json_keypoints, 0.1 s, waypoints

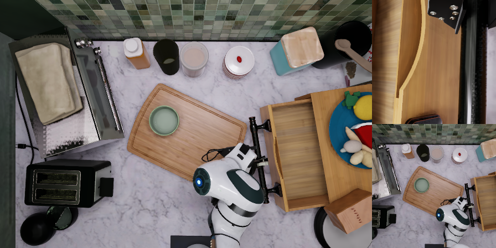R 409 -216 80, 10 -64 -76, -13 75 -65, 23. Camera 503 40 942, 4 2 -100, 1 -100 -2
{"arm": {"points": [396.3, -138.5, 171.5, 411.3, -231.6, 94.2, 405.8, -199.7, 66.5]}}

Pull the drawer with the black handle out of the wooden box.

{"arm": {"points": [394.3, -105.4, 174.8, 407.9, -188.6, 88.8, 405.3, -173.5, 76.0]}}
